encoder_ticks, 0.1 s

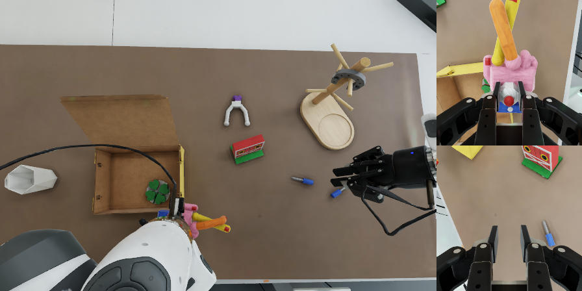R joints 30 -12 -31 -121 29 102 -59, 470 -289 241, -12 58 -81, 75 -48 -46, 28. L joints -40 -12 -7 -119 0 106 51, 360 78 221, -1 4 -100, -100 8 2, 27. Camera 462 0 751, 15 -2 -99, 1 -100 2
2389,1914,1690,673,2381,3209,1375,28,1594,1907,1970,690,2051,3254,2631,27

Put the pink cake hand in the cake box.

2390,1914,1690,673,2381,3209,1375,28,1616,1840,2003,624,2039,3272,2665,0
